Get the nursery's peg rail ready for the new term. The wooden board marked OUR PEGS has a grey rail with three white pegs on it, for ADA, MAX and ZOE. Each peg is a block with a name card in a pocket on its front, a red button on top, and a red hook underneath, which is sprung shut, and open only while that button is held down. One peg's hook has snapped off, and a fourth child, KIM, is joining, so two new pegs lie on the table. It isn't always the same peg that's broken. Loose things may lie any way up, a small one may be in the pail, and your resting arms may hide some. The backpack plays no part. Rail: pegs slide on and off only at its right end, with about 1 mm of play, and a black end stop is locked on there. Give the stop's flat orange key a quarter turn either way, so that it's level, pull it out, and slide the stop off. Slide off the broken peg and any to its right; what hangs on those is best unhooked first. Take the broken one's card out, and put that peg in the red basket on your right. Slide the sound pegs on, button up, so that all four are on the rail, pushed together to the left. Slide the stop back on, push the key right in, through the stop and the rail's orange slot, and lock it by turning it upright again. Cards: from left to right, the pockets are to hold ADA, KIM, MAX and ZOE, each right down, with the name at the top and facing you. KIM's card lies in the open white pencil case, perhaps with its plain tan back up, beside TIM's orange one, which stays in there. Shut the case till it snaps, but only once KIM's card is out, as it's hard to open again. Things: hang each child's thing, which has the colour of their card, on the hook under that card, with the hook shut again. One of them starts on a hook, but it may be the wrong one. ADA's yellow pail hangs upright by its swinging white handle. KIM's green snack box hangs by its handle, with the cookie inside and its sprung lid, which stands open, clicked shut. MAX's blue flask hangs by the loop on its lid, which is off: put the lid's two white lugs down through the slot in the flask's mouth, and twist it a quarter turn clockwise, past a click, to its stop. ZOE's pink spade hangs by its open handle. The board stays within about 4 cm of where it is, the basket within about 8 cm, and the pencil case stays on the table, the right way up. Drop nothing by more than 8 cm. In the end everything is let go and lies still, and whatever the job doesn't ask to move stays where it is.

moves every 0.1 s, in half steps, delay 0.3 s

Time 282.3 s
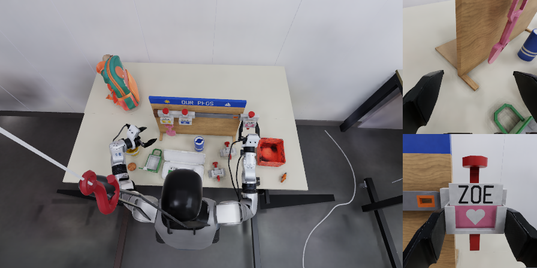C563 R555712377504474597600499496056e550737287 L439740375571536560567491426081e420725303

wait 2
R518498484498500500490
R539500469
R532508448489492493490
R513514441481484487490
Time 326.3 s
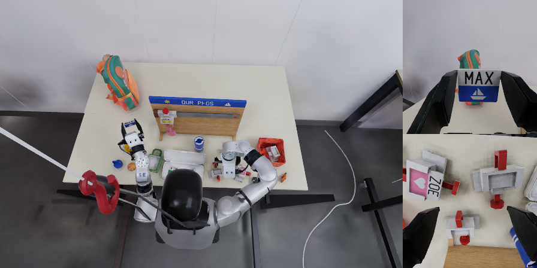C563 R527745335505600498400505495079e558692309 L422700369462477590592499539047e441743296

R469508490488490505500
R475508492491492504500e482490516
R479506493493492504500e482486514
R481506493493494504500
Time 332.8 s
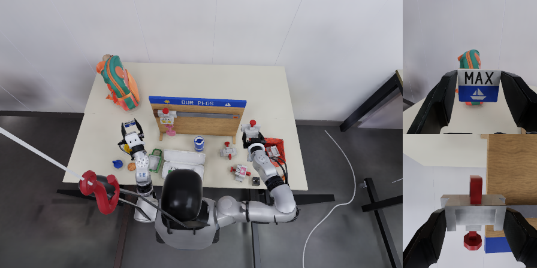C563 R554716366499537593400501499056e567683280 L422700369462477590592499539047e441743296

R507486522517504498490
R505486520517504498490
R506486518515504498490
R506486518515504498490
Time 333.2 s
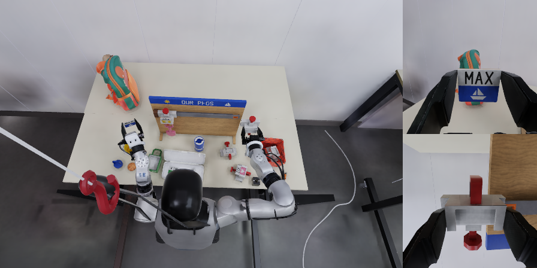C563 R554714371500524597400500500056e568686285 L422700369462477590592499539047e441743296

R506486516513504497490
R508488510511504499490
R509488504507502498490
R510488502
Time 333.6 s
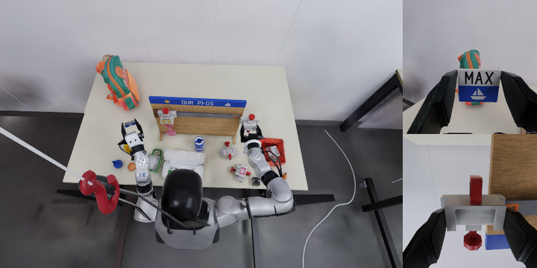C563 R553714373501519598400500501056e568687287 L422700369462477590592499539047e441743296

R508488502
R508488502
R506490501
R504492501
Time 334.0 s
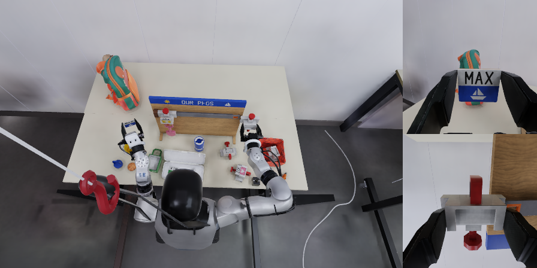C563 R554714374502517599400500502056e568688288 L422700369462477590592499539047e441743296

R502492500
R500494502
R500496502
hold
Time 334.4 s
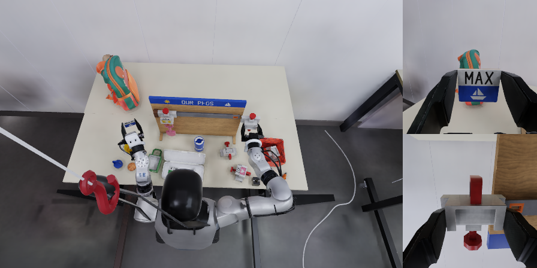C563 R554713374502516599400501502056e568688288 L422700369462477590592499539047e441743296

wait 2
R500498506500502502490
R504496509500504502490
R506498510
R501504504
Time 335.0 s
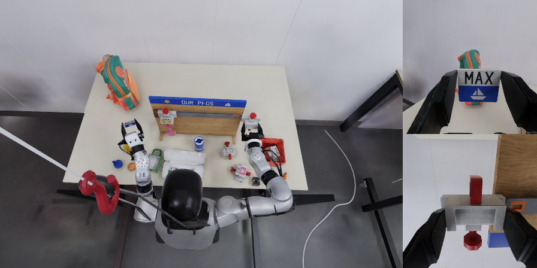C563 R554712375503515599400501502056e568688288 L422700369462477590592499539047e441743296

R491506502
R485504500
R485504500
R490504499
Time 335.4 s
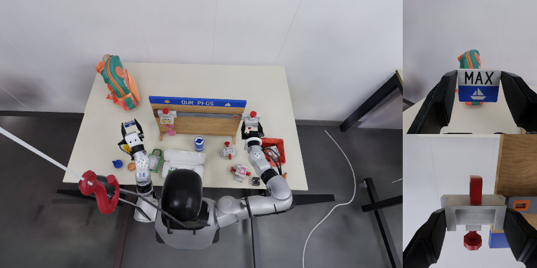C563 R555712376504515599400501504056e568688289 L422700369462477590592499539047e441743296

R496504499
R496504499
R496504499
R496504499
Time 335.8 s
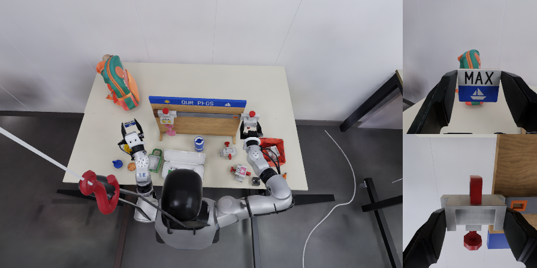C563 R553712376505515599400500505056e567688290 L422700369462477590592499539047e441743296

R496504499
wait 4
R496502501
R492502500
R490500499
R487498501
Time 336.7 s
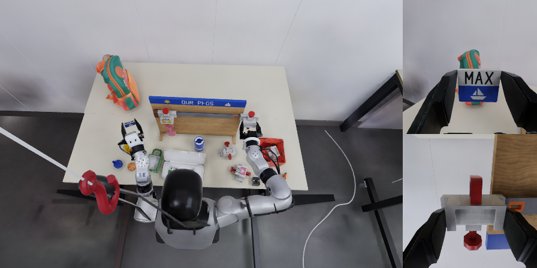C563 R553712376504515599400500504056e567688290 L422700369462477590592499539047e441743296

R483498502
R483498502
R487496501
R485496500
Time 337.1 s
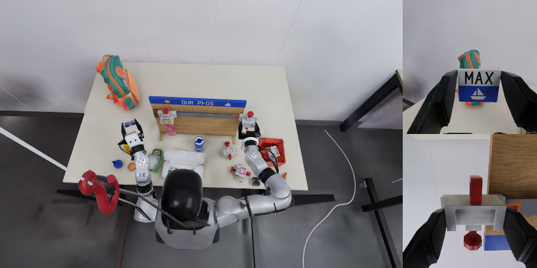C563 R551713376505516599400500505056e567688290 L422700369462477590592499539047e441743296

R484496500
R487496501
R485496502
R483496502
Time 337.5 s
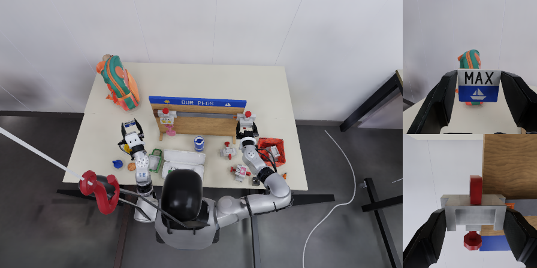C563 R549713376505516599400500506056e567689292 L422700369462477590592499539047e441743296

R487496501
R485496502
R483496502
R485496500
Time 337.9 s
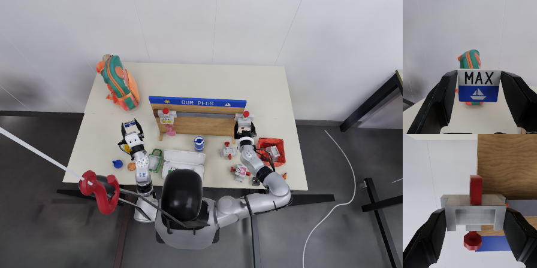C563 R546713376505516599400500505056e567689293 L422700369462477590592499539047e441743296

R490496499
R496496501
R498496501
R498496501
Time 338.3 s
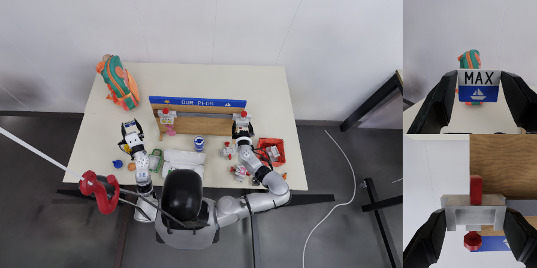C563 R545713376505516599400500505056e567689294 L422700369462477590592499539047e441743296

R498496500
hold
hold
hold
hold
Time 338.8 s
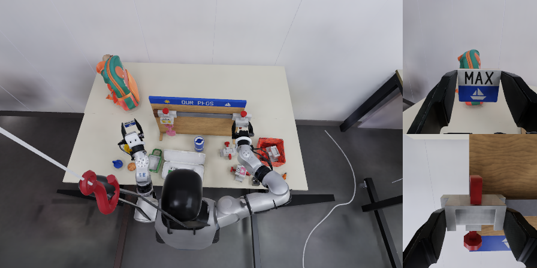C563 R544713376505516599400501505056e566689294 L422700369462477590592499539047e441743296

hold
R502498500502502500514
R502498500502502500508
R500498500502502500505
R498508500
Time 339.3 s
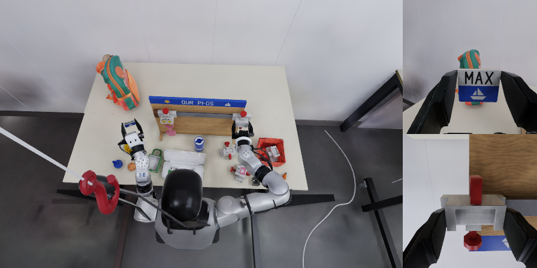C563 R544712376505516599400501505056e566689294 L422700369462477590592499539047e441743296

R498508500
R498508500
R500506500
R499500496498490500500
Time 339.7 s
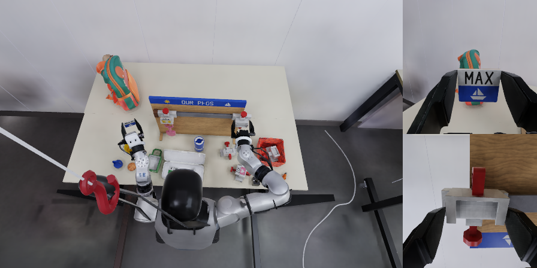C563 R544711377506514599400500506063e566689294 L422700369462477590592499539047e441743296

R498496491498478500500
R498496491498482501500
R503500497498492501500
R498504501
